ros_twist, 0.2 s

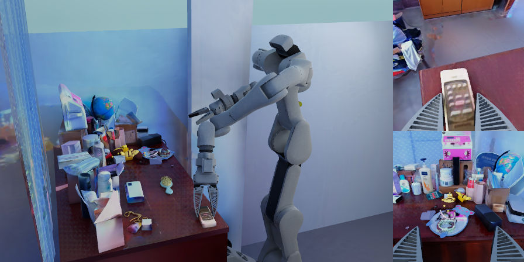R 356 -263 167, 93 -1 -37, -2 -100 -1, 118. L 558 441 21, 21 55 -81, 96 -29 5, 53. Camera 1048 1688 853, -32 -88 -34, -94 34 0

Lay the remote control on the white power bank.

right_twist: {linear: {x: 0.000, y: 0.000, z: 0.000}, angular: {x: 0.00, y: 0.00, z: 0.00}}
right_gripper: {position: 0.118}
left_twist: {linear: {x: 0.000, y: -0.002, z: 0.034}, angular: {x: 0.01, y: -0.01, z: -0.06}}
left_gripper: {position: 0.041}
